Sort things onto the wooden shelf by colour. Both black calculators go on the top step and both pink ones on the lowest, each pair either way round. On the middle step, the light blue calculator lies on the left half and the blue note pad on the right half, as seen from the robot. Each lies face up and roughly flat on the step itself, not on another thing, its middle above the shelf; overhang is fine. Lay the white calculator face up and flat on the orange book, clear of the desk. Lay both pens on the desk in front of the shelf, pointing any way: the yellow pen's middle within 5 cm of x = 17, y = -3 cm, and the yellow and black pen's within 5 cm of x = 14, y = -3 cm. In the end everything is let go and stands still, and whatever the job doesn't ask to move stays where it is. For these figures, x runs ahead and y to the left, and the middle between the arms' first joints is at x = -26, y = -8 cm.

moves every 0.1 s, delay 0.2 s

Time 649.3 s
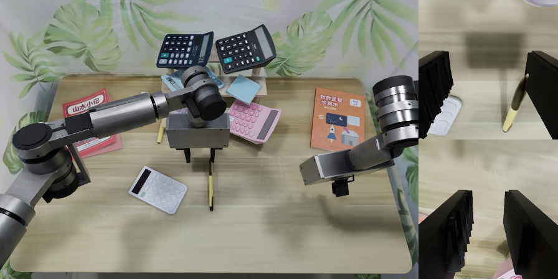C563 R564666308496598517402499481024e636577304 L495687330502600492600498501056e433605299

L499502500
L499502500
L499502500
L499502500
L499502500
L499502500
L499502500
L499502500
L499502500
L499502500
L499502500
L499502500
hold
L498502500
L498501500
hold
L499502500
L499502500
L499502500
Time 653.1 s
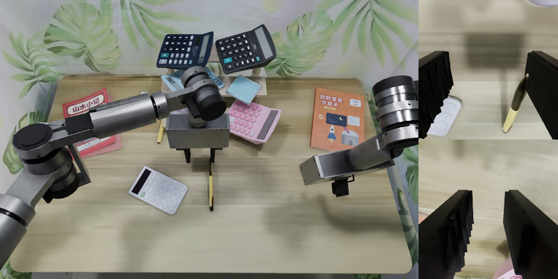C563 R564666308496598517402499481024e636577304 L495687330502600492600498501056e433605299

L499502500
L499502500
L499502500
L499502500
L499502500
L499502500
hold
L499502500
L499502500
L499502500
L499501500
L498502500
L499502500
hold
L499502500
L499502500
L498502500
L499502500
hold
L499502500
L499501500
L499501500
L499502500
L498502500
L499502500
L499502500
L499502500
hold
L499502500
L499502500
L499502500
L499502500
L498502500
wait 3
L499500500
L499500499502500501500
L499500499
L499499500502500500500
L499500499503500500500
L499500499
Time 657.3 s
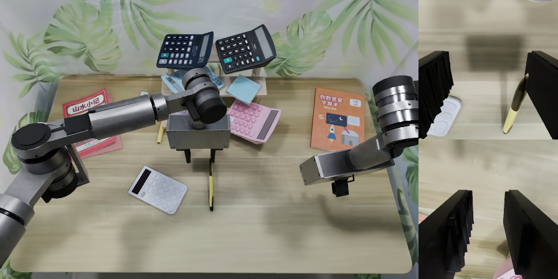C563 R564666308496598517402499481024e636577304 L495686330501600494600499501056e433605299

L499500500502500500500
L499500500503500500500
L498499499
L498499499502499501500
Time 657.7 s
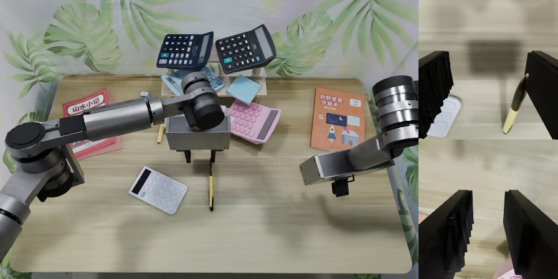C563 R564666308496598517402499481024e636577304 L495685329502600497600498500056e430605299

hold
L499502500
L499502500
L499502500
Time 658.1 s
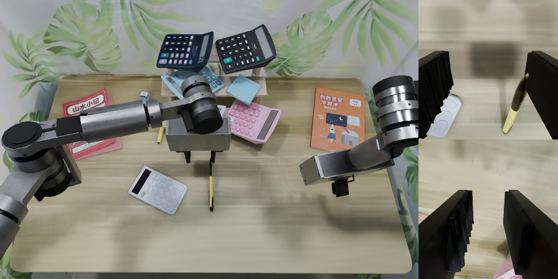C563 R564666308496598517402499481024e636577304 L495685329501600500600499500056e429605300

L499502500
L498502500
L499502500
L499502500
L498502500
L499502500
L499502500
L499502500
L499502500
L498502500
L499502500
L499502500
L499502500
L499502500
L498502500
L499502500
hold
L498502500
L498502500
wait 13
L499502500
L499502500
L499502500
L499502500
L499502500
hold
L499502500
L499502500
L499502500
L498502500
hold
hold
hold
hold
hold
hold
hold
hold
hold
hold
hold
L499502500
hold
hold
hold
L499502500
hold
hold
L499502500
hold
L499502500
hold
L499501500
L499502500
L499502500
L499502500
L499502500
L498502500
L498502500
hold
hold
L499502500
hold
L499502500
L499502500
L499502500
L498501500
L498501500
L499502500
L499502500
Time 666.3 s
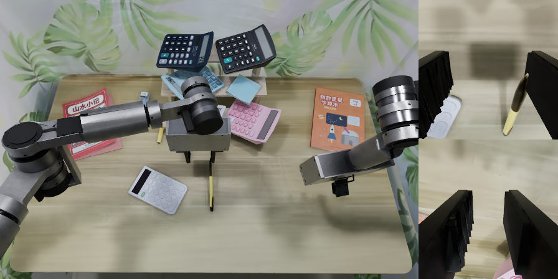C563 R564666308496598517402499481024e636577304 L495685329501600500600499501056e429605300

L499502500
L499502500
L499502500
L499502500
L499502500
L499502500
L499502501
L499502500
L499501500
hold
L499502500
